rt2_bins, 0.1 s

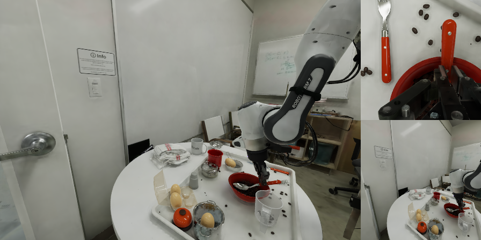R 481 -19 80, -26 -16 -95, -54 84 1, 13. Camera 411 615 480, 62 -74 -25, -76 -64 2

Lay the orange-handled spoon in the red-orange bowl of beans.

0 128 128 128 128 128 128 255
